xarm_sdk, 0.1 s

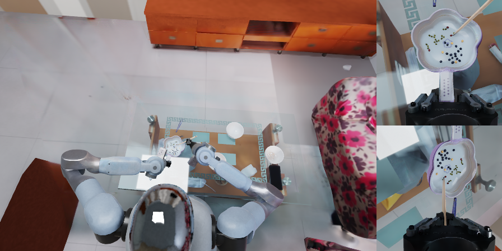R 477 -28 94, 56 34 -76, 26 80 55, 5. L 348 92 24, 33 -10 -94, -29 -96 0, 28. Camera 46 -43 1226, 43 1 -90, 8 -100 2
right.set_servo_cartesian([476.7, -27.9, 94.2, 144.1, 21.0, 147.4])
right.set_gripper_position(42)
left.set_servo_cartesian([348.3, 92.0, 24.5, -179.9, -20.3, -16.6])
left.set_gripper_position(233)

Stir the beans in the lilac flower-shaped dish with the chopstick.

right.set_servo_cartesian([489.6, -4.0, 94.5, 144.1, 21.1, 147.3])
right.set_gripper_position(0)
left.set_servo_cartesian([348.3, 92.1, 24.7, -180.0, -20.3, -16.7])
left.set_gripper_position(0)
